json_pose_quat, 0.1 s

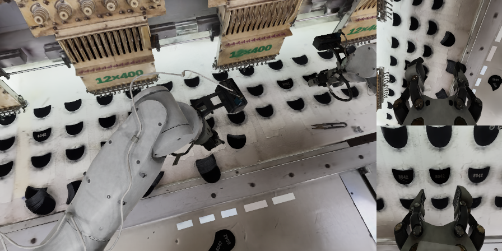R 577 -371 31, 44 -3 -90, -1 -100 3, 70. L 451 44 124, 24 -50 -83, -96 -25 -13, 68. Camera 184 171 697, 45 -11 -89, -24 -97 0
{"right": {"position": [0.577, -0.371, 0.031], "rotation": [0.015, 0.974, 0.000, 0.226], "gripper": 0.070}, "left": {"position": [0.451, 0.044, 0.124], "rotation": [0.125, 0.744, -0.600, 0.265], "gripper": 0.068}}

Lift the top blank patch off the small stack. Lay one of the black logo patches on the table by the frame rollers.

{"right": {"position": [0.595, -0.371, 0.025], "rotation": [0.015, 0.973, -0.001, 0.230], "gripper": 0.064}, "left": {"position": [0.451, 0.020, 0.105], "rotation": [0.130, 0.707, -0.655, 0.232], "gripper": 0.062}}
